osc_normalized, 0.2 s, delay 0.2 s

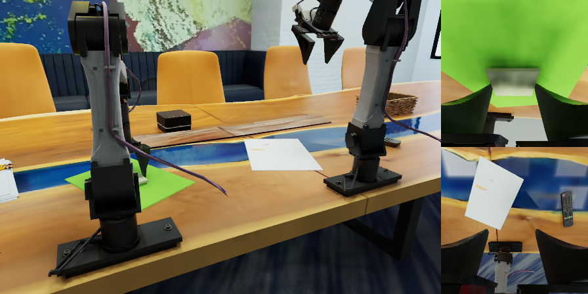R 276 -358 308, 46 -1 -89, 1 -100 1, 87. L 283 251 18, -5 1 -100, 19 -98 -2, 78. Camera -490 343 363, 85 -40 -33, -43 -90 0

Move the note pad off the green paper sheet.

[0.000, 0.000, 0.000, 0.000, 0.000, 0.000, -1.00, -0.080, 0.278, 0.041, -0.003, -0.021, 0.004, -0.53]
